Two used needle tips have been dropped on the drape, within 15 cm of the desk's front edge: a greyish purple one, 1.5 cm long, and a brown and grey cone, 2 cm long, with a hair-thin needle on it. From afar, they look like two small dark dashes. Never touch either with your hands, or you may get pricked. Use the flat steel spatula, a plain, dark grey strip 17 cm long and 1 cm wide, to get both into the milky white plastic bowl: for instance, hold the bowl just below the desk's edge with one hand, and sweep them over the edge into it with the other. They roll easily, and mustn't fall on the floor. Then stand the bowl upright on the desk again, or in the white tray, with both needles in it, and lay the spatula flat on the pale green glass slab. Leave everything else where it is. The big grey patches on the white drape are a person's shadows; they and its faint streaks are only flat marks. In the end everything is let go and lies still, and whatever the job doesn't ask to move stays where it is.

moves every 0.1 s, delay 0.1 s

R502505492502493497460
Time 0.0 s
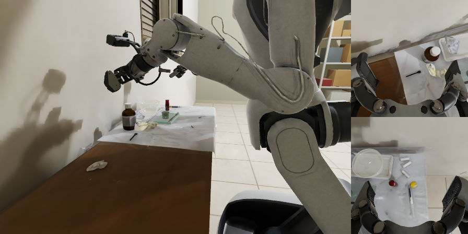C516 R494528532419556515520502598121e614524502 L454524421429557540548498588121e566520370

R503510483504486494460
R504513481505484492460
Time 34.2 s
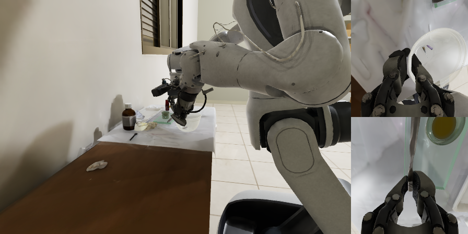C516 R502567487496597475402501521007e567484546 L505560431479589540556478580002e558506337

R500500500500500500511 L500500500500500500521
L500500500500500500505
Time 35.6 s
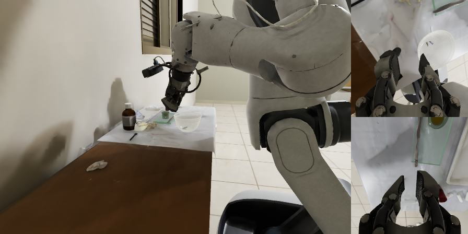C516 R507548491496597475402502521019e572475553 L499543423479589540556477580029e553500330

hold
R500499502
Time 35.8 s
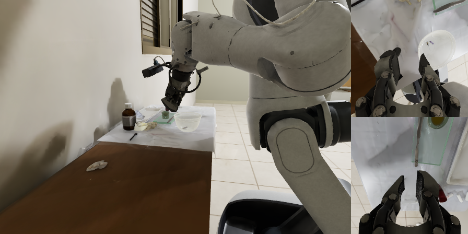C516 R507548491496597475402502521019e572475554 L499543422479589540556478580029e552499330

R500499502
hold
hold
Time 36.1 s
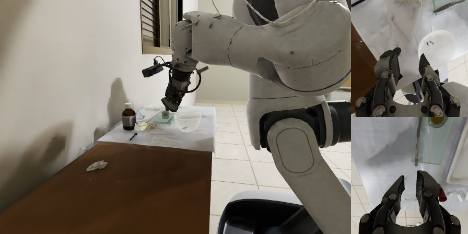C516 R507548492496597475402502521019e572475554 L499543422479589540556478580029e552499330

hold
hold
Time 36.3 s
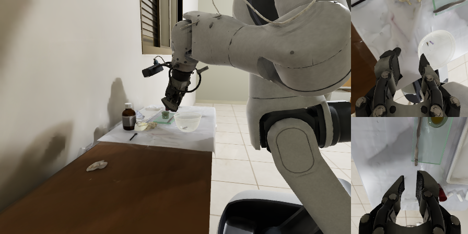C516 R507548492496597475402502521019e572475554 L499543422479589540556478580029e552499330

hold
hold
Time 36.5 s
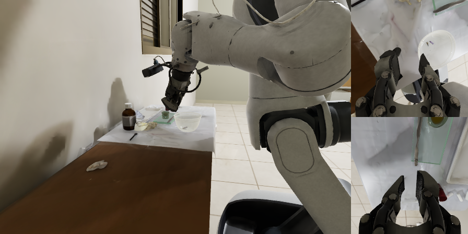C516 R507548492496597475402502521019e572475554 L499543422479589540556478580029e552499330

hold
hold
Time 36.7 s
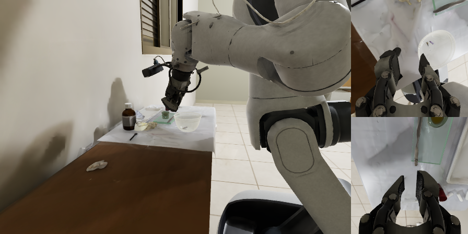C516 R507548492496597475402502521019e572475554 L499543422479589540556478580029e552499330

hold
hold
